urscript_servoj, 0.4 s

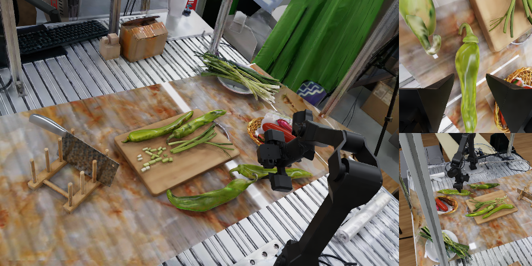R joints -43 104 64 -37 -16 -104, 297 -210 47, 34 5 -94, 84 -46 28, 61. Camera -28 479 804, 48 -53 -69, -55 -80 23
servoj([-0.7420, 1.8091, 1.1105, -0.6464, -0.2732, -1.8174])
rq_move(76)

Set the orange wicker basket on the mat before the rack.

servoj([-0.7119, 1.8082, 1.3159, -0.8266, -0.1619, -1.5678])
rq_move(91)
